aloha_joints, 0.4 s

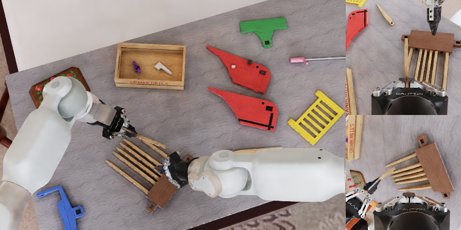R joints 42 41 -87 120 -138 32 16, 444 -11 211, 36 48 -80, -88 -12 -47, 0. L joints -35 -67 75 -58 -34 -14 73, 562 27 177, -19 -46 -87, -78 61 -16, 7. Camera 164 15 1458, 32 -8 -95, -25 -97 0
[-0.603, -1.163, 1.310, -1.010, -0.592, -0.244, 1.268, 0.07, 0.732, 0.716, -1.513, 2.101, -2.414, 0.565, 0.284, 0.00]

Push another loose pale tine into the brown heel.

[-0.617, -1.328, 1.397, -0.948, -0.466, -0.266, 1.327, 0.00, 0.836, 0.904, -1.635, 2.092, -2.505, 0.646, 0.395, 0.00]
